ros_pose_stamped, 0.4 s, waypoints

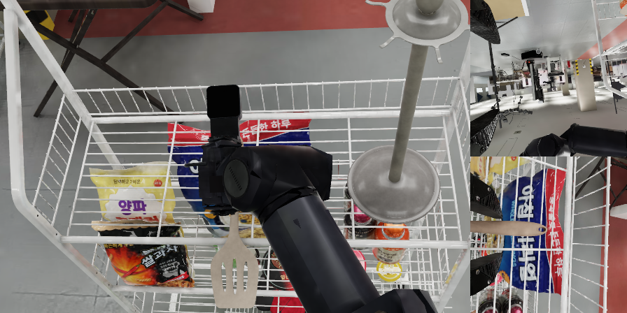R 615 -60 40, 50 3 -87, 5 -100 0, 52. L 164 -15 110, 9 -100 -2, -11 -3 99, 94. Camera 146 -199 885, 51 15 -85, 6 -99 -14
right_pose: {position: {x: 0.6146, y: -0.0605, z: 0.0400}, orientation: {x: -0.966, y: -0.026, z: -0.258, w: 0.008}}
right_gripper: {position: 0.0525}
left_pose: {position: {x: 0.1639, y: -0.0150, z: 0.1101}, orientation: {x: 0.715, y: -0.009, z: 0.072, w: 0.696}}
left_gripper: {position: 0.0936}

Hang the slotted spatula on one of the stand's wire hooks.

right_pose: {position: {x: 0.6196, y: -0.0484, z: 0.0429}, orientation: {x: -0.966, y: -0.026, z: -0.258, w: 0.009}}
right_gripper: {position: 0.0498}
